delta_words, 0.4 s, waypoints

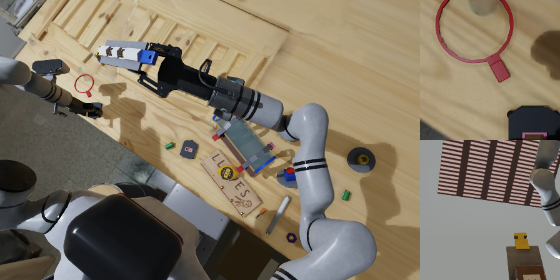R -153 318 205, -90 -33 29, -37 21 -91, 30. L -535 737 268, 0 100 0, 100 0 2, 64. Camera 763, -10 97 20, 99 10 0

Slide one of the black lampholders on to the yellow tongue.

R right 0 close 30 L right 1 down 9 tipaway 0 close 40
